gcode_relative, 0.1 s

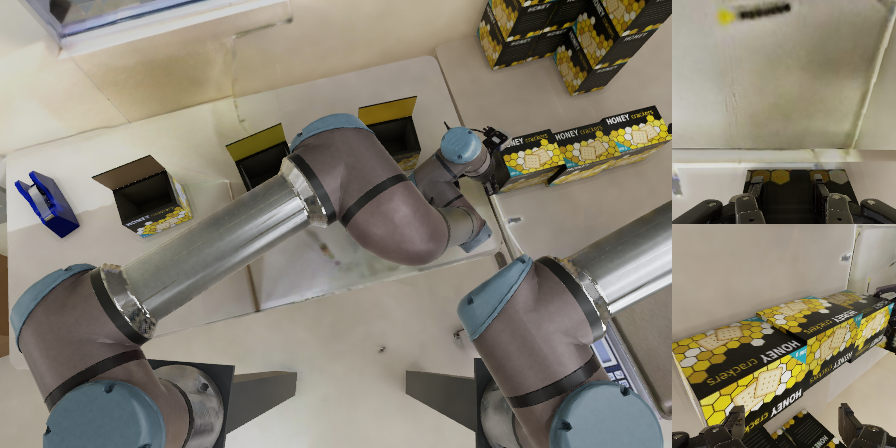R 599 -763 196, 38 66 -65, -19 74 65, 78. L 552 -377 40, 12 -48 -87, 97 25 0, 43. Camera 76 -2 1160, 30 3 -95, 0 -100 -3

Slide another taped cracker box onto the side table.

T1 G91 G1 X-1.0 Y-0.1 Z2.6 A0.0 B0.0 C0.0 S87.5
T2 G91 G1 X1.1 Y-4.6 Z0.6 A0.0 B0.0 C0.0 S43.6
